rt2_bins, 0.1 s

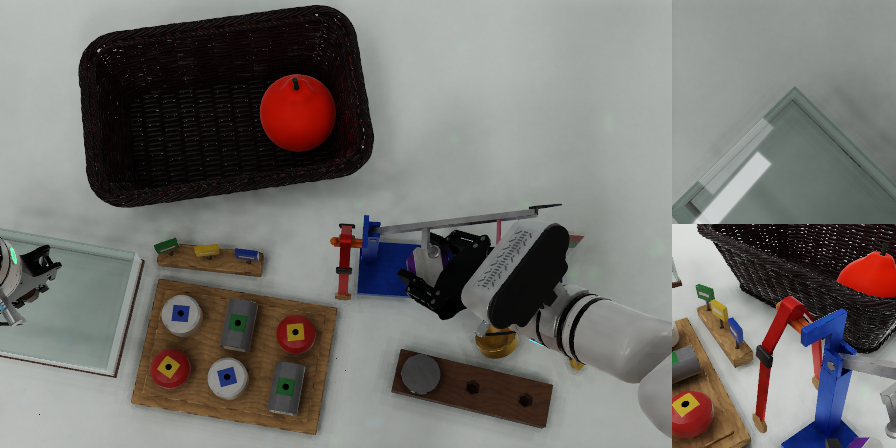R 345 -48 70, 45 57 -69, 79 -62 0, 42. L 302 341 111, 11 8 -99, 58 -81 0, 20. Camera 93 41 1025, 29 0 -96, 1 -100 0

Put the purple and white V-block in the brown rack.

0 122 123 130 129 126 127 255 130 131 118 128 127 129 255
